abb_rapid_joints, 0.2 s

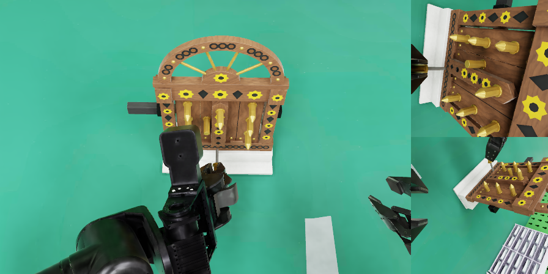R joints -64 -84 95 -133 -63 17 -15, 422 -203 184, 68 45 -57, 65 -73 21, 33. L joints -30 36 -65 -109 84 8 58, 494 43 109, 76 -18 -62, -2 -97 25, 11. Camera 140 55 832, 50 0 -86, 1 -100 0
T_ROB_R: MoveAbsJ [-63.6,-84.0,95.4,-132.7,-62.8,16.6,-15.0], vmax, fine, tool0;
T_ROB_R: g_MoveTo 32.7;
T_ROB_L: MoveAbsJ [-30.1,36.3,-64.9,-109.2,84.2,8.4,58.5], vmax, fine, tool0;
T_ROB_L: g_MoveTo 10.6;

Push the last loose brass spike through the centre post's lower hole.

T_ROB_R: g_MoveTo 33.0;
T_ROB_L: MoveAbsJ [-30.6,35.1,-64.8,-107.7,83.7,8.1,58.6], vmax, fine, tool0;
T_ROB_L: g_MoveTo 0.0;
